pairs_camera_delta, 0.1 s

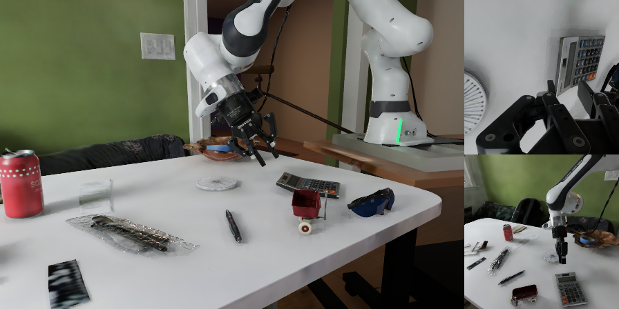R 88 8 786, 54 84 -5, 78 -52 -35, 35. Camera 239, 0 -98 -20

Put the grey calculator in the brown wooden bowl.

position x=+2 y=-2 z=+2 rotation rx=+2.0 ry=+1.1 rz=-0.7 grip=+1
